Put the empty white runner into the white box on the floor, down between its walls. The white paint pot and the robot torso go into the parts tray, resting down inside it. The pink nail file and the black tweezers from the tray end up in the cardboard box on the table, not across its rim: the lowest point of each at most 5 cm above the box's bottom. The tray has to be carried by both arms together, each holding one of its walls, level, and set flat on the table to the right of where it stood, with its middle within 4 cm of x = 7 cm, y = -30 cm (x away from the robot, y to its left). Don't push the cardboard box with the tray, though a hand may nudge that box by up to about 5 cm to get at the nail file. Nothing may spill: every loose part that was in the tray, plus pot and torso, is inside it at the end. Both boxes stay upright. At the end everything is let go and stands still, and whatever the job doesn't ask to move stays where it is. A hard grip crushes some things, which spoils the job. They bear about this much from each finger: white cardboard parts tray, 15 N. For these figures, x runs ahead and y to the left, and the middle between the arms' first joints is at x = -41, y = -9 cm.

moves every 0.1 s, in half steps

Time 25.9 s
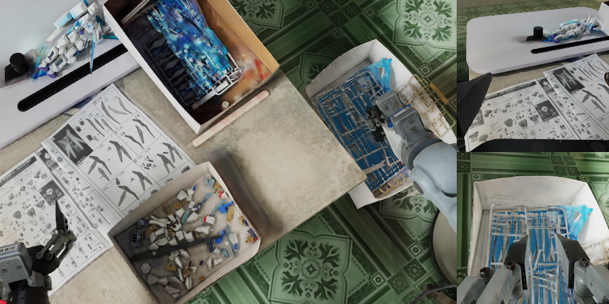C571 R577771373486568572586472543027e627688243 L418718305477526594597497525102e466712149

R482378518514512521500
R471382528514510521500
R465386534514510522500
R453392537513512524500
R439398537514512525500e480516513
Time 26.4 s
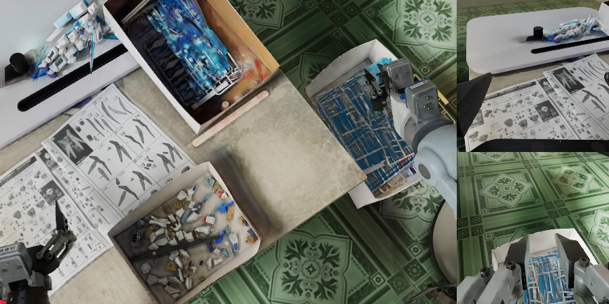C571 R568743381482556581594486531027e627689241 L418718305477526594597497525102e466712149

R421408530511512514500e468518533
R411420523504512502500
R403440510498506499500
R417452506499504497500e459510551
R428464505498504495500e465500552
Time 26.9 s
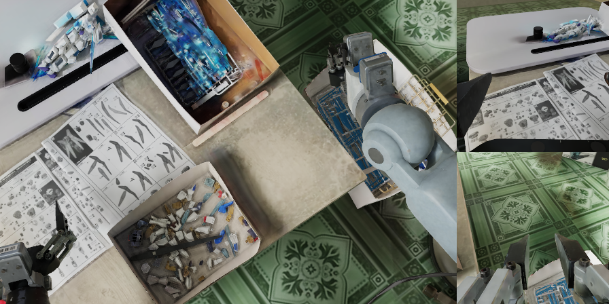C571 R549729384489555583597486522027e616694251 L418718305477526594597497525102e466712149

R450474502
R448476501499504497500
R443480498498506495500e456504543
R420476499497504496500e461488561
R453480501
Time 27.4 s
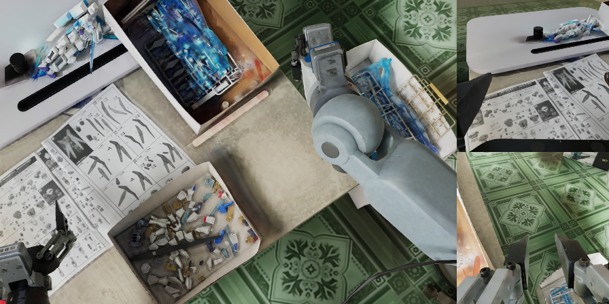C571 R535723384495557582597482518027e606694262 L418718305477526594597497525102e466712149

R450480502500502496500
R441484498496506494500e458486553
R423478498496504496500e449480562
R452482503
R451486500500504496500
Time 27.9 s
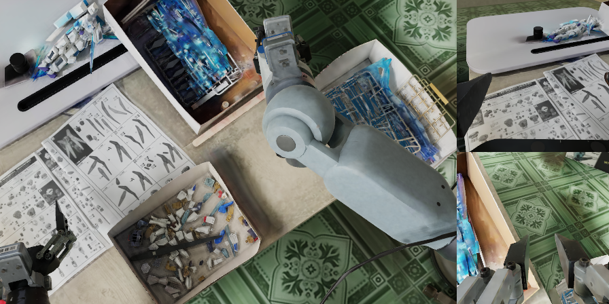C571 R521719384500559581597479515027e596692273 L418718305477526594597497525102e466712149

R444488497496506494500e444488541
R422482495496504496500e433480549
R456482503500504496500
R454492498486498493500
R451496496470496489500e470396592
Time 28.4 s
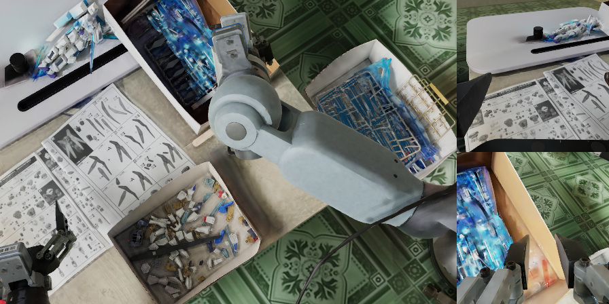C571 R505719381504568573596476517027e583684284 L418718305477526594597497525102e466712149

R445476506469494487500e461364606
R456476512470496485500
R462488504467496486500
R464494496467494486500e447336561
R485504490471488490500e474330543
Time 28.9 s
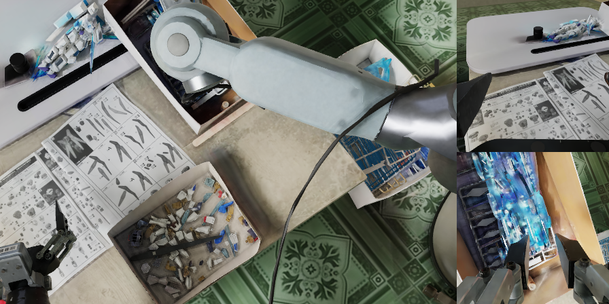C571 R491718376505588547591477534027e572648304 L418718305477526594597497525102e466712149

R500508487475484497500
R527522473476482499500
R539528466479480501500
R537522476487486500500
R534522477489490499500
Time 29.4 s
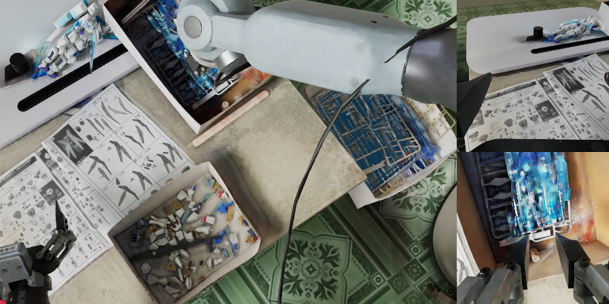C571 R494724368497596529585487551027e570616306 L418718305477526594597497525102e466712149

R523524471486488502500
R522524469486488502500e479440488
R525516481491492500500
R518512487494494499500
R511510487496494500500
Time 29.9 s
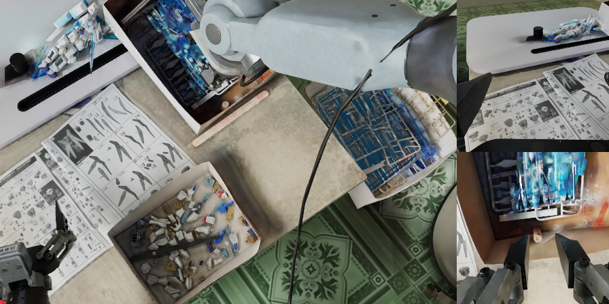C571 R497729362493598519581494559027e567606303 L418718305477526594597497525102e466712149

R508508488496496500500
R511510487495496502500
R508508488495496502500
R508508488495496502500e487484496
R510508489496496500500
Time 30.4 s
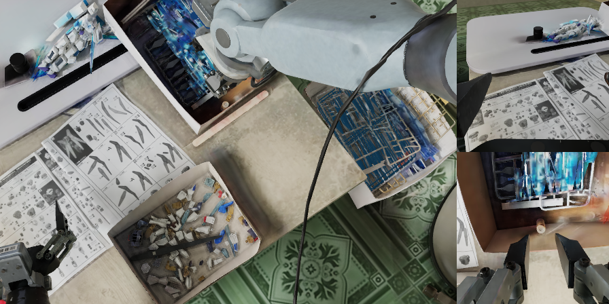C571 R499731359490598514578498562027e565603302 L418718305477526594597497525102e466712149

R507506495
R504504497
Re490492497
Re490492497
hold
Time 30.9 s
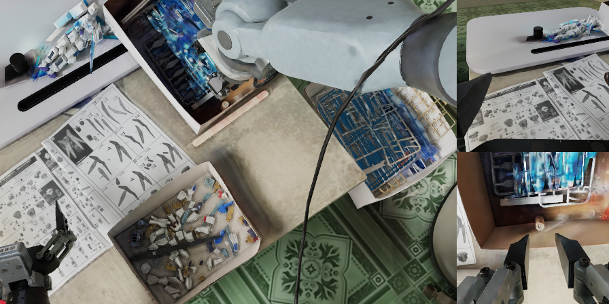C571 R499732358491599514578498563027e564602302 L418718305477526594597497525102e466712149

hold
hold
hold
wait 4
R497520501
R496542503496500498500
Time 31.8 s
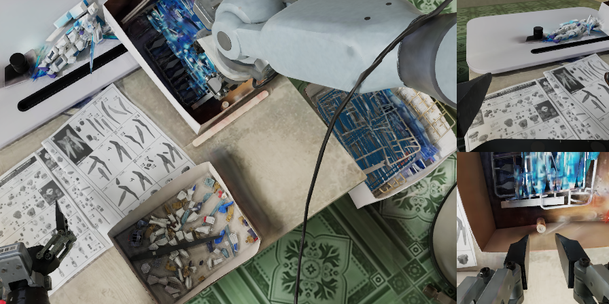C571 R499734358490599513578499563027e563603302 L418718305477526594597497525102e466712149

R498556504
R498550508
R500542509499500497500e470526503
R500534504e470520501
R502522505
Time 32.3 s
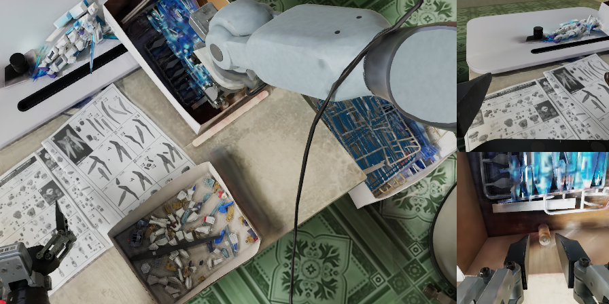C571 R498744359492599512578499563027e557610304 L418718305477526594597497525102e466712149

R503520504
R501520503498500499500
R499520502
R500516504
R501516503
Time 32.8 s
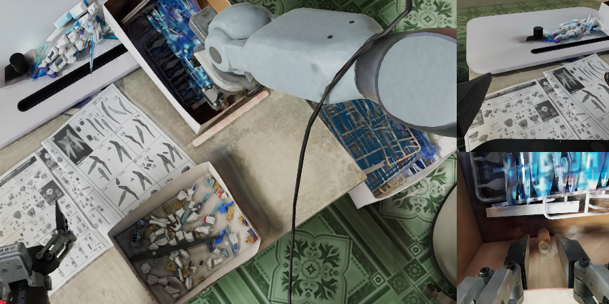C571 R497748360492599511578499563027e555613304 L418718305477526594597497525102e466712149

R501518503499500497500
R502514501e485508499
R502506501
R504502502
hold
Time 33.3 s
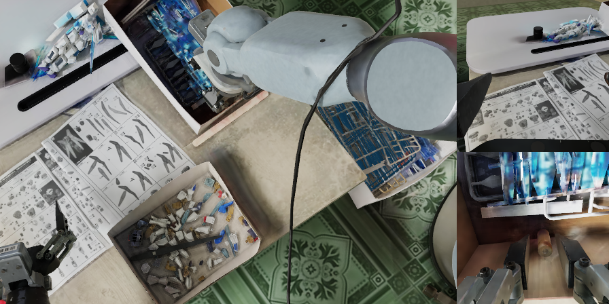C571 R498750360493599510578499563027e553614304 L418718305477526594597497525102e466712149

hold
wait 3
R500500500500500500473
R500500500500500500473
R500500500500500500482
R500500500500500500489
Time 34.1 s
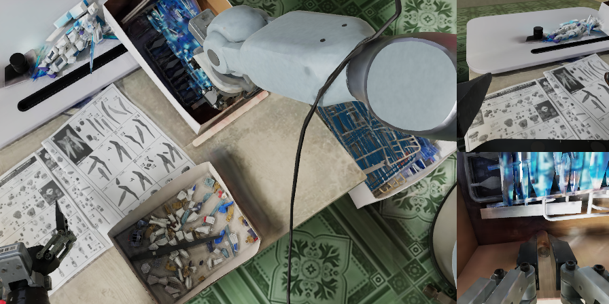C571 R498750360493599510578499563012e554613304 L418718305477526594597497525102e466712149

R500500500500500500489
R500500500500500500489
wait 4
R499474502503500504490
R498448504504500504490
R500416504508500506490
R496402503510500507490
R492404485508496506490
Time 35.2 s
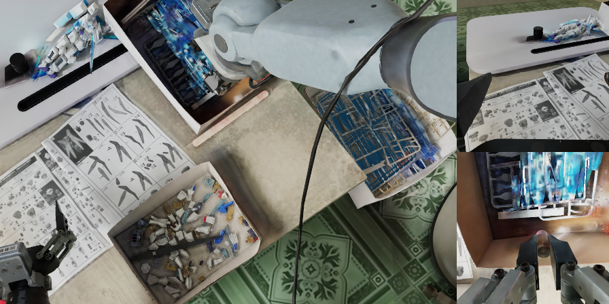C571 R497733361489598517578498563012e559602302 L418718305477526594597497525102e466712149

R489416468506490505490
R488458443499482502490
R488492429497476496490
R486510424496476496490
R481508426496476496490
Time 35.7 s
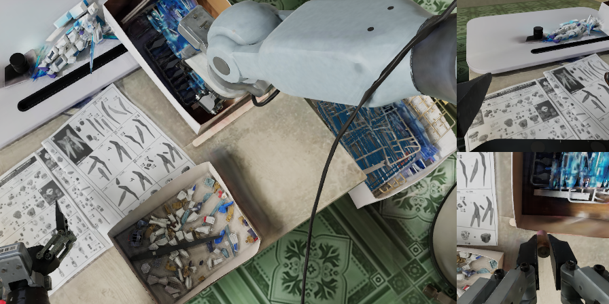C571 R494725348487598515566498575012e563592298 L418718305477526594597497525102e466712149

R481506426496476496490e472474484
R482506424496476496490e469472482
R489508428496476494490
R490512426496476496490
R487510427496476496490
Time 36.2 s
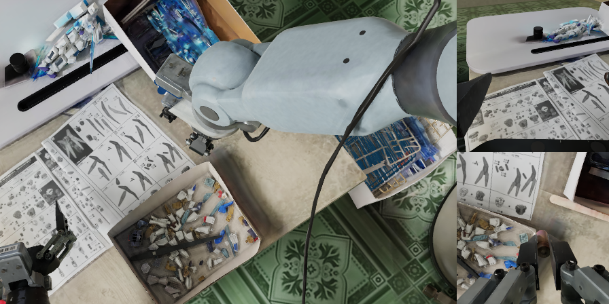C571 R489727330488599509548498587012e557588296 L418718305477526594597497525102e466712149

R486524433497476496490e470496494
R486538437497478496490e465508498
R495538451496484496490
R499546470497492496490
R497552487
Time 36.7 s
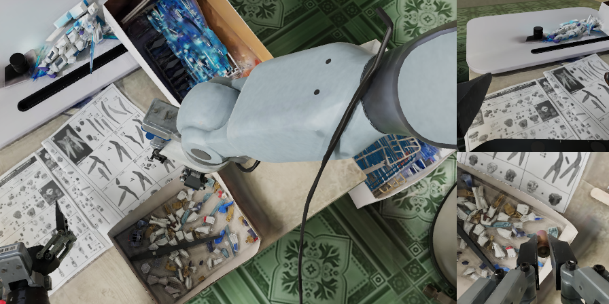C571 R486736319489599506536499593012e551590296 L418718305477526594597497525102e466712149

R500554491
R504544496
R504530497e505528513
R503524499e509526513
R501522498
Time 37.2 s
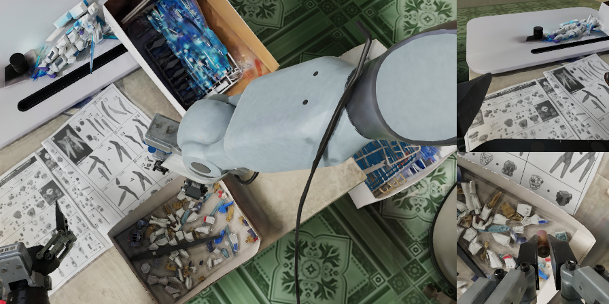C571 R486744318489599506536498593012e550597299 L418718305477526594597497525102e466712149

R503520499
R502518501
R502516501
R502518501
R503518499
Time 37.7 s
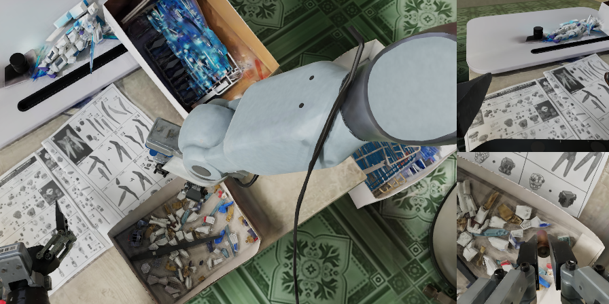C571 R486748318489599506536499593012e549600300 L418718305477526594597497525102e466712149

R504512500
R503506499e509510504
Re509508504
hold
hold
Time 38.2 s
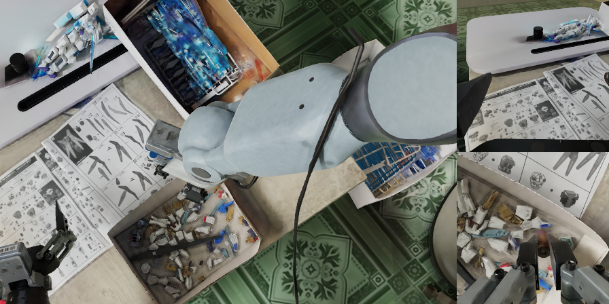C571 R486749318489599506536498593012e550602300 L418718305477526594597497525102e466712149

R504502502
R504502502
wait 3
R500500500500500500514
R500500500500500500511
R500500500499500502508
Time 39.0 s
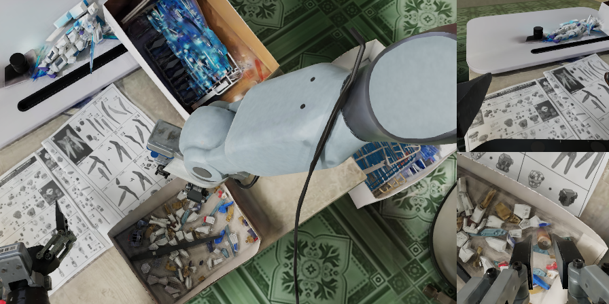C571 R487749318489599506536498593021e550602301 L418718305477526594597497525102e466712149

hold
hold
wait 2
R502484496500492500500
R504466497500484500500
R507444499501476503500
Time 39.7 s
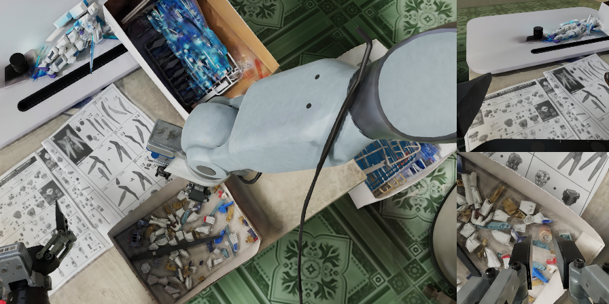C571 R487745317488599504528499596021e552599300 L418718305477526594597497525102e466712149

R510434498501470503500
R512448481501468503500
R510464467501468503500
R512488444499466502500
R510502434499466502500
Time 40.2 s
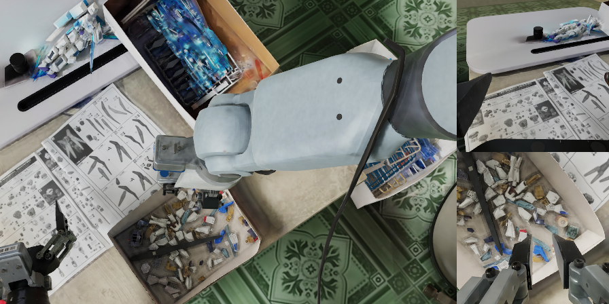C571 R489736309485599501498499600021e556590297 L418718305477526594597497525102e466712149

R513512428499466502500
R511514432499466502500
R508508457500480500500
R501520476500492500500
R496532485502494501500e499532515
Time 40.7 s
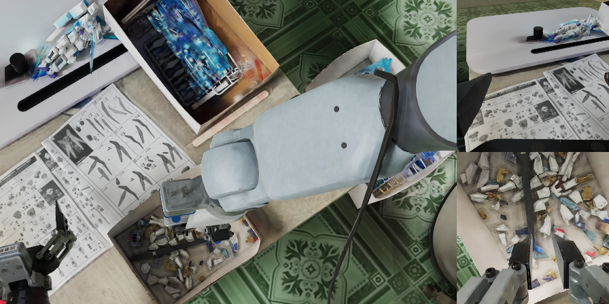C571 R490741297484599498478498598021e555590297 L418718305477526594597497525102e466712149

R499538479500494500500e500540518
R497530483500496500500
R495524493
R494520499
R495516502e506522510
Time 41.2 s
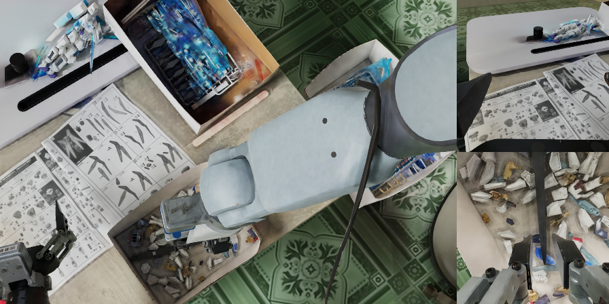C571 R490748294484599497476499597021e553597299 L418718305477526594597497525102e466712149

R495514502e508522511
R495514502
R496514503
R496512503
R496506503
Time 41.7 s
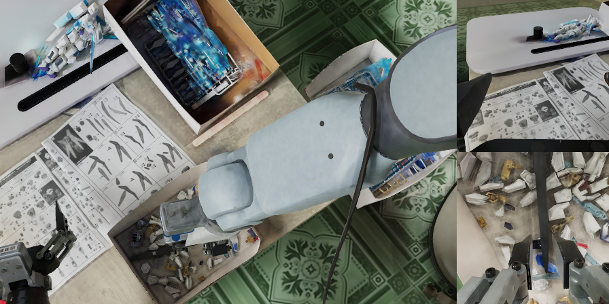C571 R489751294484599497476499597021e554601301 L418718305477526594597497525102e466712149

R498502504
hold
hold
hold
R499500502500498500479
R499500502500500500479
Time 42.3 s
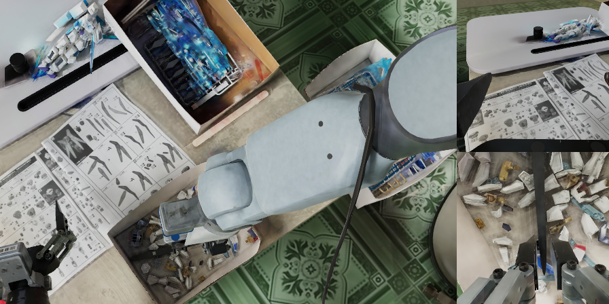C571 R489751294484599498475498597010e554601301 L418718305477526594597497525102e466712149

R500500500500500500487
R500500500500500500493
R500500500500500500493
R501500498500500500493
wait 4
R502472501
R504444502
R503410508
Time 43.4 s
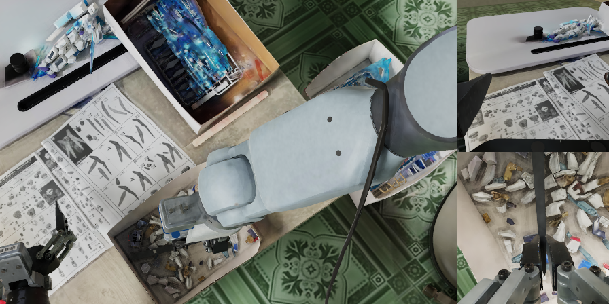C571 R490744294484599497475499597007e556596299 L418718305477526594597497525102e466712149

R502392510
R504408538503512504493
R507434563505522507493
R512466575505526507493
R510482579506526505493e512482490
